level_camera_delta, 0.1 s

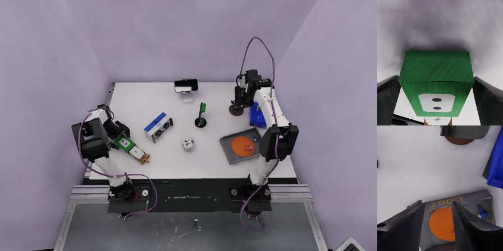R 280 761 589, -4 89 46, 100 3 4, 33. L -382 930 456, 0 100 -1, 59 1 81, 85. Camera 951, 0 85 52, 100 0 0

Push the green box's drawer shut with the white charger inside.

R466480485508493503499 L500500500500500500501
